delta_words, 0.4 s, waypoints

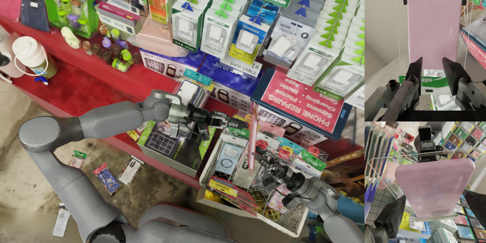R 234 828 184, -79 -24 56, -16 -81 -57, 82. L 202 784 253, 97 -4 -23, 16 81 56, 29. Camera 1392, 0 95 32, 100 0 0

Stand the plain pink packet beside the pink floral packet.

R tipaway 0 close 41 L left 8 down 13 near 17 cw 3 tipleft 2 open 59
